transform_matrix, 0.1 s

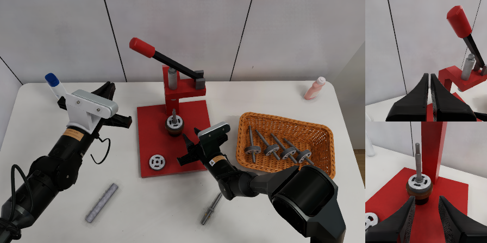R 393 -31 109, 81 46 -36, 49 -87 0, 33. L 387 161 376, 94 -33 -12, -33 -94 0, 2. Camera 6 5 927, 47 -1 -88, -2 -100 0
right matrix: 0.312 0.489 0.815 0.393 0.172 -0.872 0.458 -0.031 0.934 -0.003 -0.356 0.109; gripper: 0.033
left matrix: 0.116 -0.334 0.935 0.387 -0.038 -0.942 -0.332 0.161 0.992 0.003 -0.123 0.376; gripper: 0.002

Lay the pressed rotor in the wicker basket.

right matrix: 0.216 0.395 0.893 0.417 0.088 -0.919 0.385 -0.005 0.972 -0.004 -0.234 0.110; gripper: 0.034
left matrix: 0.129 -0.334 0.934 0.391 -0.047 -0.943 -0.330 0.158 0.990 -0.002 -0.138 0.361
